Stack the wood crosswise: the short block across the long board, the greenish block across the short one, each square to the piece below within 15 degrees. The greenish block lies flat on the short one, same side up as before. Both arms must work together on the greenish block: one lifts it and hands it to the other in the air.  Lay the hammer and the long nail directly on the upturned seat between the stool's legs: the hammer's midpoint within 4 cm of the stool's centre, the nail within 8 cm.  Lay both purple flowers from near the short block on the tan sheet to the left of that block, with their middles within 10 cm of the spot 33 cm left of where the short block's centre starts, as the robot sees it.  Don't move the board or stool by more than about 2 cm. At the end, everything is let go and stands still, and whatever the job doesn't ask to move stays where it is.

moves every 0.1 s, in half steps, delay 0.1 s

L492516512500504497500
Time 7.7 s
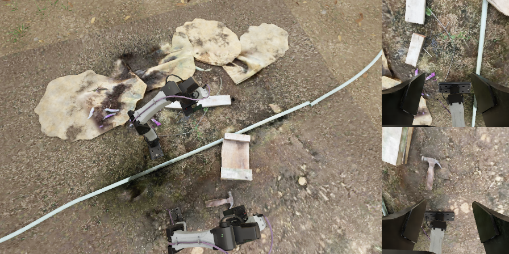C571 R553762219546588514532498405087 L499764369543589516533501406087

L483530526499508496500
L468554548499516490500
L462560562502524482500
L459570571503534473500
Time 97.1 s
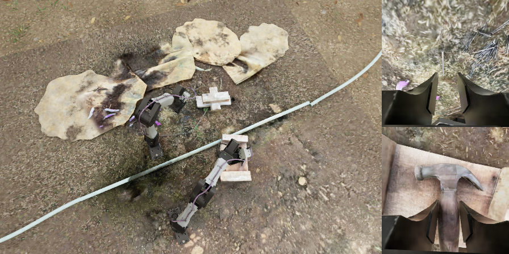C571 R575833308565575508517496402038 L474838396517596520575501434036

L486542505496502501500
L489538502
L492540500
L492542497
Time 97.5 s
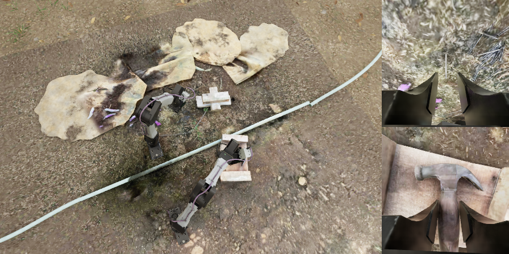C571 R575833308565575508517496402038 L474840397517596520575501433036

L493546495
L492546494
L492546497
L492546497
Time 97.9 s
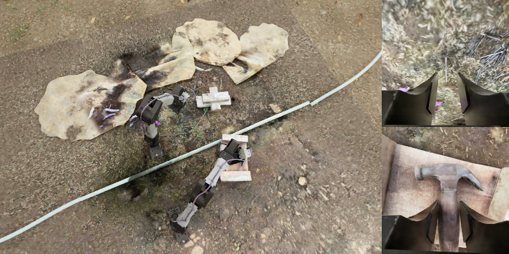C571 R575833308565575508517496402038 L473843397517597520574501433036

L493546495
L493546495
L493546495
L493546495
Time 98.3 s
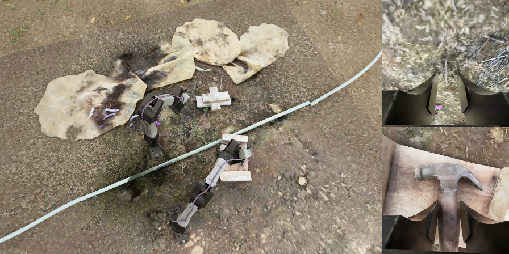C571 R575833308565575508517496402038 L474846397517597520574501433036

L492540494
L500500500500500500500
hold
L500500500
hold
L499506501
L500512503
L501518501
L500520500
L500518500
L499518501
L499518501500500500464
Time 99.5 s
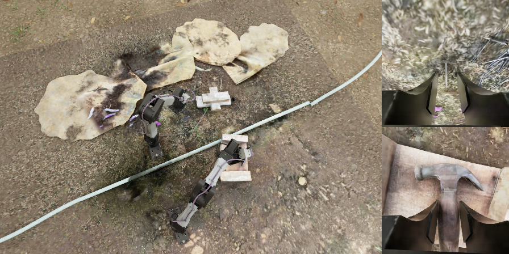C571 R575833308565575508517496402038 L474847398517597520574501433036

L500518500500500500464
L499518499500500500482
L499520499
L499520499
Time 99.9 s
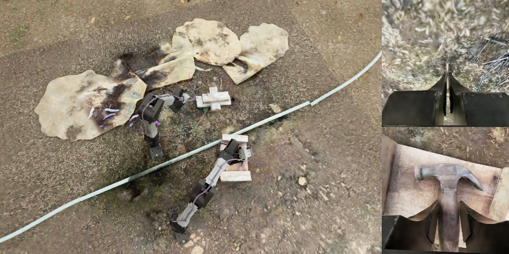C571 R575833308565576508517496402038 L474847398517596520574501433003

L497520497
L497520497
L496520496
L497520497
L496520496
L496520496
L496520496
L496520496
L496520496
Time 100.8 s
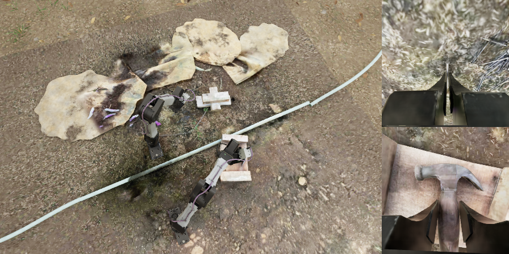C571 R575833308565576508517496402038 L474847398518596521574501433003

L496518496
L497518494
L497518494
R501500499500500500524 L496500496
R501500499500500500524 L496482496
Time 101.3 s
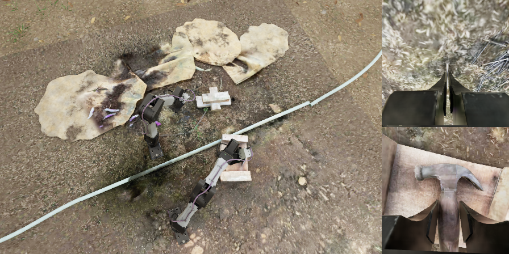C571 R575833308565576508517496402038 L474847398518596521574501433003

R500500500500500500522 L497460494
R495504494 L499440496
R492490488493500504500 L518410487500506500498
R491472487493500504500 L534390474501512499498
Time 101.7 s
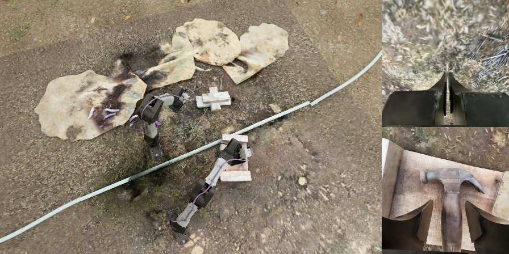C571 R576832310567574511517499401060 L474843398517596520574501432003

R487448482491500505500 L552376450500520500498
R478436474488500508500 L562368432499526501498
R461412460486498508500 L573380414497530503498
R444388451486496508500 L579394403498532504498
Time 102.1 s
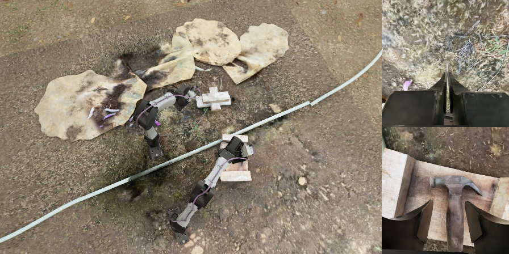C571 R578824312568572513517501401060 L485825393524595521563502422003

R429384411489480500505 L587428390497536506498
R421384382493464490505 L590454388500538506498
R422410354498448483509 L595470393503538503498
R438426367507436478506 L600480399504538502498
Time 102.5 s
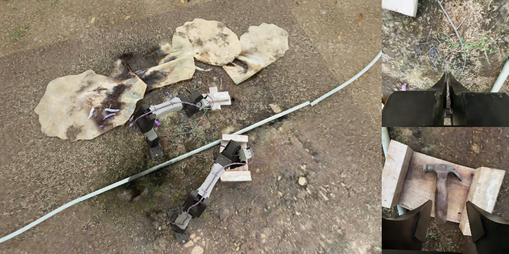C571 R568808300568571516525498403066 L503813374531594513539500408003

R457446377512432475509 L609486408506536503498
R459458385512426475506 L611490411507536502498
R452458395517422477509 L613490413508538500498
R443456400519418477505 L613488413508538500498
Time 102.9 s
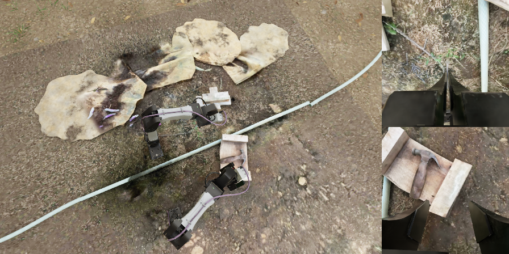C571 R563799275570561537548499412076 L522811356535593504512500401003

R436458407521418478508 L617488414508540500498
R428466416519416482505 L615492413508544500498
R427482442516420488506 L613494410507546499498
R422498460513426493500 L610496407507548499498
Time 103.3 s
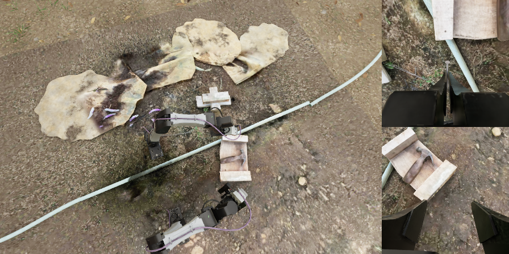C571 R561788253566546560568498427085 L544808340539592497488502401003

R421520494507438505500 L609500405506550500498
R426530514507452510500 L604506404503552503498
R435528524504466513500 L574540424502542511498
R444528519505476514500 L542574445503532519498
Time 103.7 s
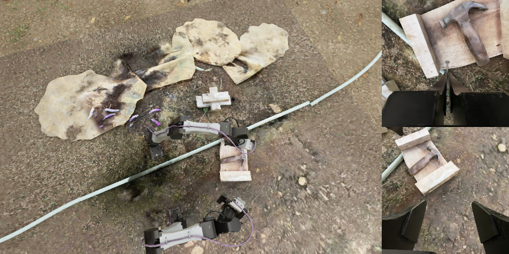C571 R558785248555541573581495442086 L566806324544589489463507407003

R451528515502482514500 L501596475503518527498
R456528511502484514500 L488596490502510526498
R456528511502486514500 L485586498502504523498
R457528510504486516500 L490578498502502517498
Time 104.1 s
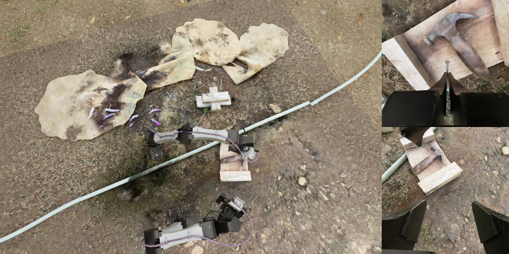C571 R557785249553540575583495444086 L569818318534593486453504412003

R457528510504486516500 L492564500502502514498
R457528510504486516500 L492552500500502511498
R457528510502488514500 L494538500500500508498
R457528510502488514500 L496530498500500506498
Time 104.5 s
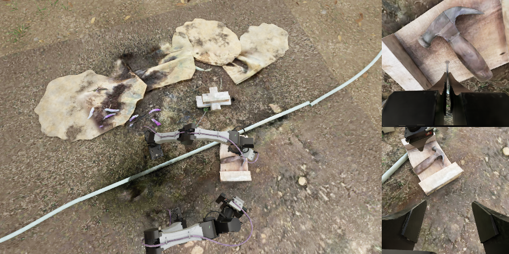C571 R557785249552540575583495445086 L568823318530594486452503412003

R459528508502488514500 L499526499
R460528507502488514500 L499526499
R459528508502488514500 L499524499
R459528508502488514500 L501524499
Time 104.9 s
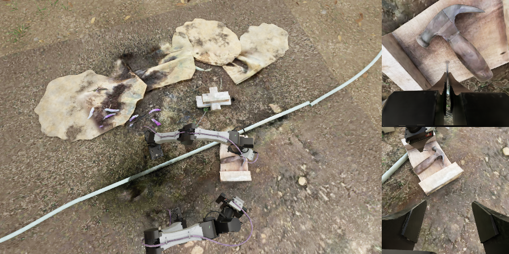C571 R557785249552540575583495445086 L568824318530595486452502412003

R459528508502488514500 L501522499
R459528508502488514500 L501520499
R459528508502488514500 L501522499
R463524507502490514500 L501522499
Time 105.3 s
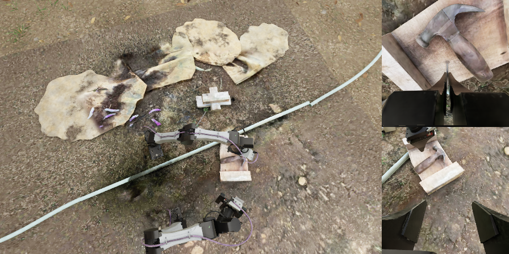C571 R556786249551541576584496446086 L568824318529595486452502412003

R467520506502490511500 L501522499
R470520506502492511500 L501522499
R470518506502492511500 L501522499
R470518506501492510500 L501520499
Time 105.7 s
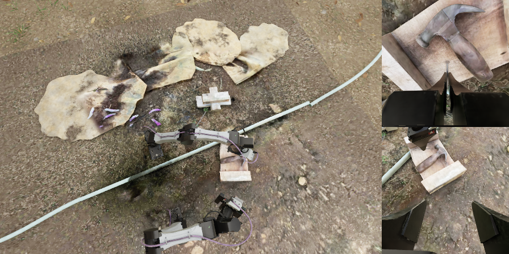C571 R555786249550541576584497446086 L568824318529595486452502412003

R472518504501492510500 L501522499
R472518504502492509500 L501520499
R472518504502492509500 L501520499
R473518506502492509500 L501520499
R471516507502492509500 L501520499
R473516506502492509500 L501518499
R473516506502492509500 L501518499
R473516506502492509500 L501518499
R473516506502492509500 L501518499
R473516506502492509500 L501524499
R473516506502492509500 L500530497500500506498
R473516506502492509500 L500536497501500507498
R473516506502492509500 L499542499500500508498
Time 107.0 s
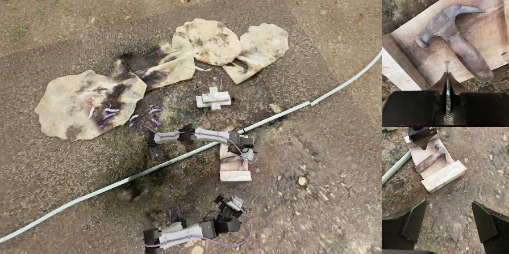C571 R555787249549541576585498447086 L568825318529595487452502412003

R477514505502494509500 L501538499501500507498
R484510504501496507500 L503530497
R491506502 L504524496500500503498
R493504501 L504518499
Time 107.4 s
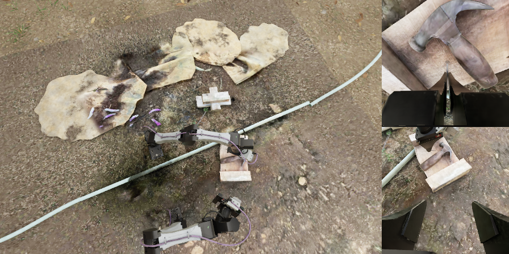C571 R552788250547542578586500449086 L567830318526596487452501412003

R496502501 L504524499
R496502501 L504528499
R496502501 L504532499
L500538500
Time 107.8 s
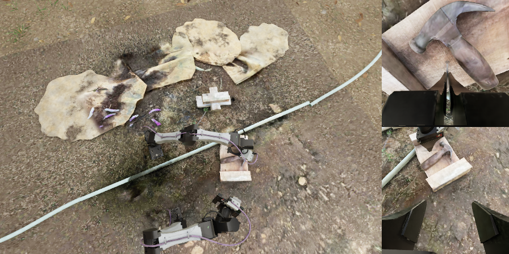C571 R552788250546542578586501449086 L568830318526596487452501412003

L499538499
L501538499
L501534499
L501534499
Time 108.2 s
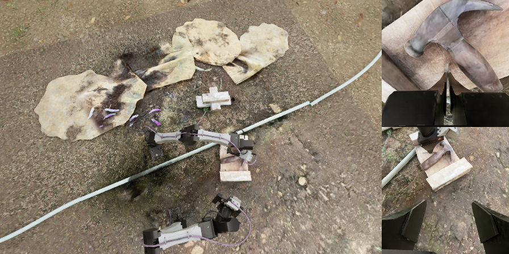C571 R552789250546542578586501449086 L568834318526596487452501412003

L500500500500500500498
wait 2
L500496500
L499496499
L499494499
L497494500
L499494501500500500518
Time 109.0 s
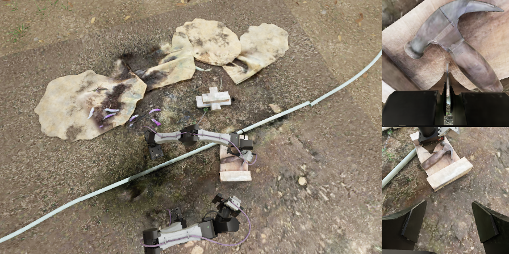C571 R552789250546543578586501449086 L568834318526596487452501412003

L497494500500500500518
L499494501500500500515
L504494510
L505494512
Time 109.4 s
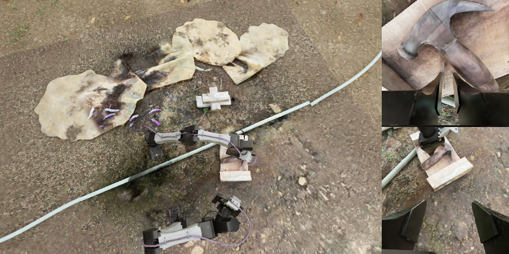C571 R552789250546543578586501449086 L567834316524596485451499413019

L505494512
L505494512
L502474514
L498452515
L479420525505498493500
L458392534503498489500
L419370550504498483500
L404350561501496475500
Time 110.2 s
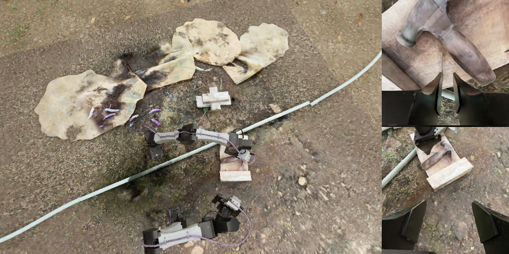C571 R552789250546543578586501449086 L561829318523596485451498413020

L394380571501496475500
L391422573502496479500
L380472573503498489508
L370498571502500496508
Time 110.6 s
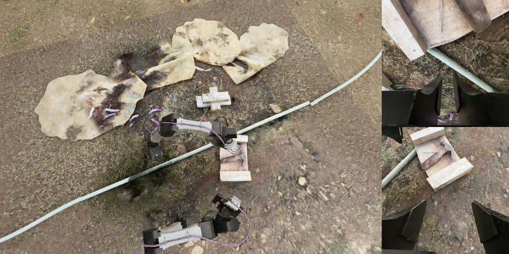C571 R552789250546543578586501449086 L540813329529595487453502412021

L370498568502500496508
L371490570500500494500
L373486568502502493505
L367490568502502496500
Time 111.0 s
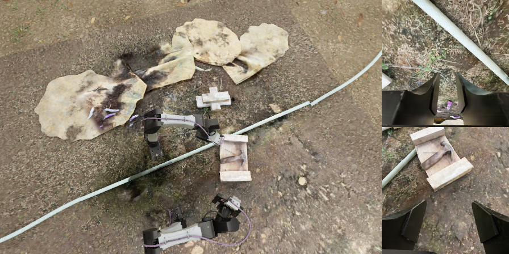C571 R552789250546543578586501449086 L516815341526596488456501410031

L361496565503504500506
L352502563503506503500
L343504560501506507506
L335508557500508511500
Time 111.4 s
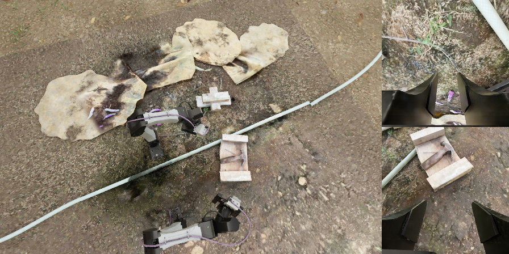C571 R552789250546543578586501449086 L494815354529595491459504409038

L335508551498510513506
L333510546498514513500
L333512543495516513506
L334512539495518513500
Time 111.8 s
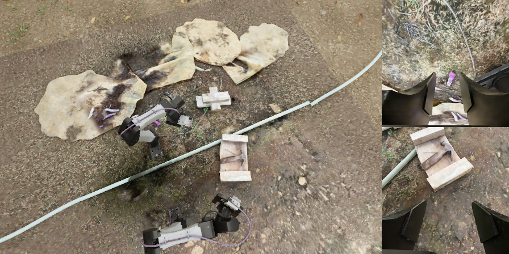C571 R552789250546543578586501449086 L469817368525597495465505407044

L357530528494522511505
L379550516493524510500
L421572500491526508500
L451582497493522507500
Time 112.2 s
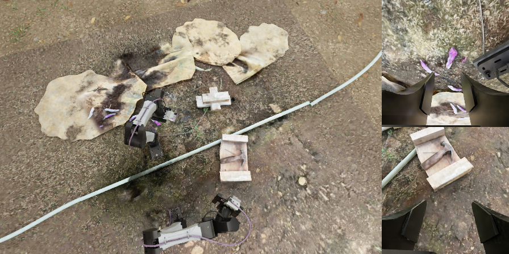C571 R552789250546543578586501449086 L446822375522597494465502406050

L477578502500520506500
L486572508504512504500
L487546509505506506500
L488522508505502506500
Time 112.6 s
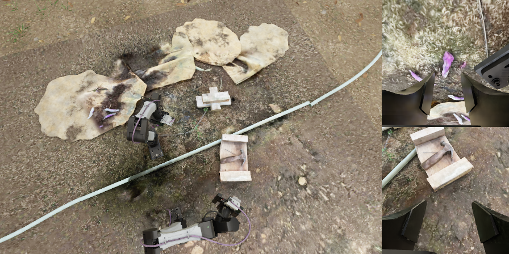C571 R552789250546543578586501449086 L444834374521597489457499410050

L488506508504502504500
L487502498500500506500
L486502491497500506500
L486502488495500507500
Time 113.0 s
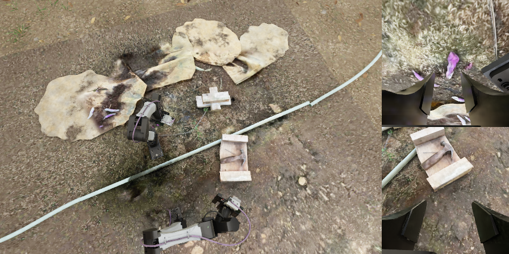C571 R552789250546543578586501449086 L444836376522597492456503410050

L486502488495500507500
L486502488495498507500
L486502488495498507500
L486502488495498507500
L486502488495498507500
L486502488495498507500
L488502487495498507500
L491502487494498505500
L493502487494498503500
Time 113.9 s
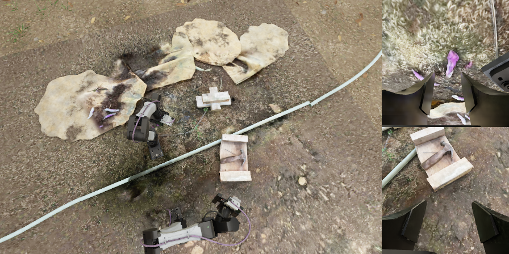C571 R552789250546543578586501449086 L443836376520598492456502410050

L495502488
L495502488
L496502487
L498502489
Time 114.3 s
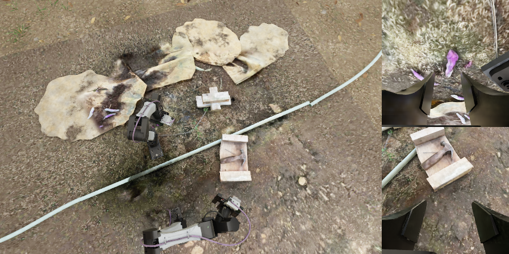C571 R552789250546543578586501449086 L442836376520598492457501410050

L498502489
L498502489
L498502489
L498502489
L498502489
L498500489
L498500489
L496506490494500503500
L493512490494502503500
L493518490493502504500
L493518493494502503500
L494518500497504503500
L495518507
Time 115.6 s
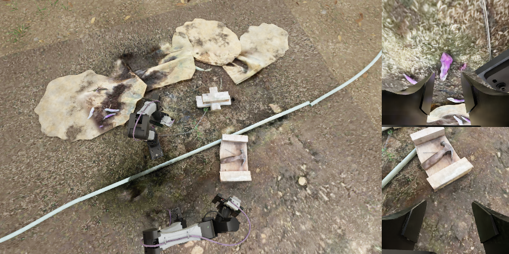C571 R552789250546543578586501449086 L441838373518597486457495410050

L495518510501504501500
L495518510501504501500
L495518510500504503500
L495518510
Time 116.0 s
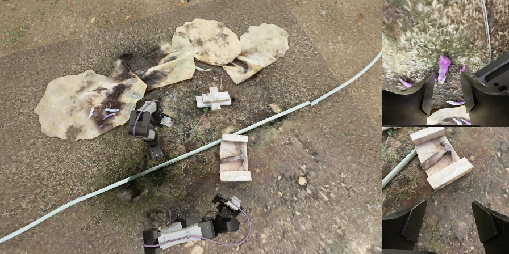C571 R552789250546543578586501449086 L441841373517597483456492411050

L497516511
L500514511504504502500
L500514511506504500500
L501514510506504500500
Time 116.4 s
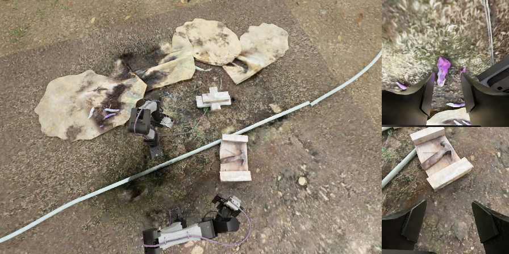C571 R552789250546543578586501449086 L440843373516597482456491411050

L501514510
L501514510
L501516510
L501516510
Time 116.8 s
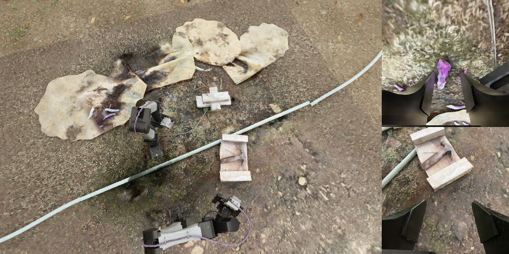C571 R552789250546543578586501449086 L440845373515597482455491411050

L502514511
L501514513
L502514511
L501514510
